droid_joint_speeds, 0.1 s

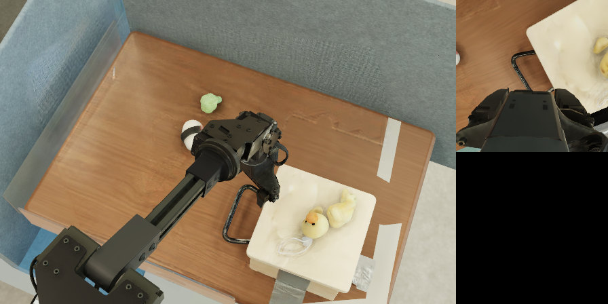R joints -8 6 17 -2 67 15, 298 -44 142, -3 0 -100, -38 -92 1, 50. Camera 7 -155 871, 40 20 -90, 45 -89 0

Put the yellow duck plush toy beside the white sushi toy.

[-0.57, 0.15, -0.70, -0.01, 0.53, -0.40, 0.00]
